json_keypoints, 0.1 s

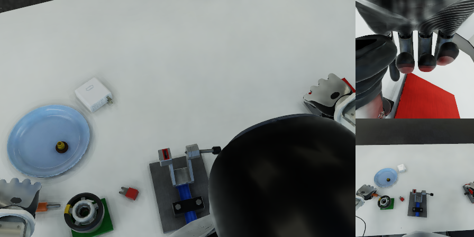R 268 -306 58, 4 -25 -97, -99 -16 1, 28, tips -6 -70 136, -6 -112 134, 5 -76 88, 19 -80 85, 30 -85 75. L 247 313 11, 2 18 -98, 98 -20 -1, 16, tips -1 81 133, -3 110 133, 7 79 84, 22 81 85, 36 82 77. Camera -32 94 714, 48 -14 -86, -27 -96 0
{"right": {"points": [263.6, -275.5, 173.7, 291.8, -301.8, 57.6, 244.1, -309.7, 57.8], "thumb": [-5.8, -69.6, 136.1], "index": [-6.5, -111.6, 133.9], "middle": [5.1, -75.9, 87.6], "ring": [19.2, -79.5, 85.5], "little": [30.4, -85.1, 75.3]}, "left": {"points": [243.7, 291.4, 129.3, 264.3, 309.8, 11.1, 228.9, 316.8, 11.6], "thumb": [-0.6, 80.6, 132.9], "index": [-3.1, 110.4, 132.5], "middle": [6.7, 78.7, 84.4], "ring": [21.6, 81.4, 84.8], "little": [35.6, 81.8, 77.0]}}

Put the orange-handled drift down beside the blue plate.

{"right": {"points": [263.6, -275.5, 173.7, 291.0, -302.1, 57.6, 244.7, -309.8, 57.9], "thumb": [-6.1, -68.9, 136.3], "index": [-6.6, -112.2, 134.0], "little": [30.4, -85.1, 75.2]}, "left": {"points": [242.9, 292.8, 132.1, 269.7, 310.4, 14.1, 223.5, 319.1, 14.3], "thumb": [-1.3, 78.8, 133.7], "index": [-3.6, 113.6, 133.4], "ring": [21.6, 81.3, 84.9]}}
